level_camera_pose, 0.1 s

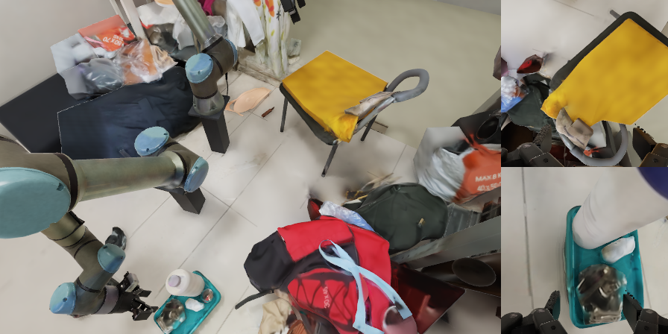R -415 967 13, 39 92 -2, 67 -31 -67, 70. L 139 383 797, 46 88 -13, 30 -1 95, 88. Camera 1157, -4 86 52, 100 5 0
R396742253539592498567469433070 L535596449546588487530499595088

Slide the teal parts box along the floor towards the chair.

R398745255539592497568469434028
